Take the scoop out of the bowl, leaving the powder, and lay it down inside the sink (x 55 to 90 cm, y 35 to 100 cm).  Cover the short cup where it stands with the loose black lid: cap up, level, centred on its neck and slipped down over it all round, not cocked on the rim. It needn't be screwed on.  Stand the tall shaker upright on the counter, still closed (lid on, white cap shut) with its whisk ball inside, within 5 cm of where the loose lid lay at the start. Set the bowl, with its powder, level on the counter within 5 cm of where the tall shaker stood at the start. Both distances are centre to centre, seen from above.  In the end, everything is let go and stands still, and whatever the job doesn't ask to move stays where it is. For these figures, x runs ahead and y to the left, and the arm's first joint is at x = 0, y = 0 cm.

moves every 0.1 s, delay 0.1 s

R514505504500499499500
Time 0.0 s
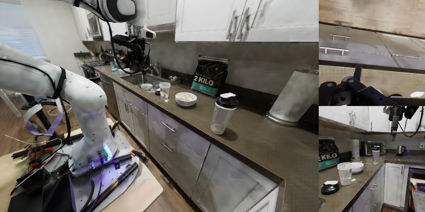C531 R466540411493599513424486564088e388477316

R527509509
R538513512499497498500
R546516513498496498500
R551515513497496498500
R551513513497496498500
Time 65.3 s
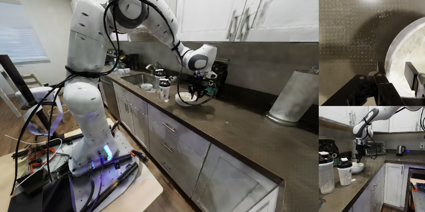C531 R561593431495599513424488564033e464479378

R508514503
R508514503
R508512503
R507509503
R507507503
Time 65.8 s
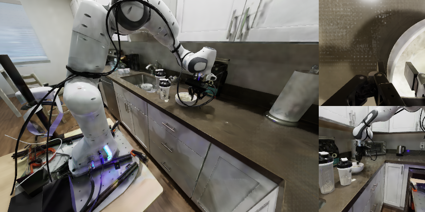C531 R561596431495599513424488564033e465480379

R507505503
R507504503
R507504502
R506504502500499498467
R504504501500500499467
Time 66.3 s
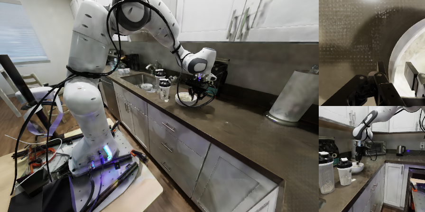C531 R562597432497599513423489563032e466480379

R503502501500500499469
R502500501500500500479
R501499501500500500488
R500499501500500500493
R500499501500500500493
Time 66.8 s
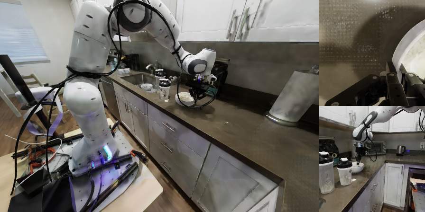C531 R563598432497599513423489563008e466481379

R500499501500500500493
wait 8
R501486498
R502473495
R503468489
R504467482
R507469468
R510472456
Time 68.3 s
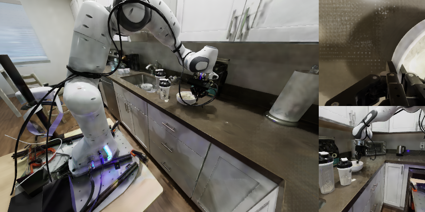C531 R565594431498599514423490563007e466481379

R507477459
R508481456
R508483456
R509483453
R506483462501499502493
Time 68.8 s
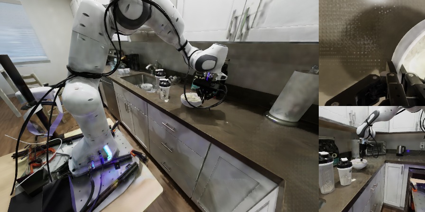C531 R571591417498599513423490564007e467480375

R507483461
R508484461
R511484458
R508485466
R510487464
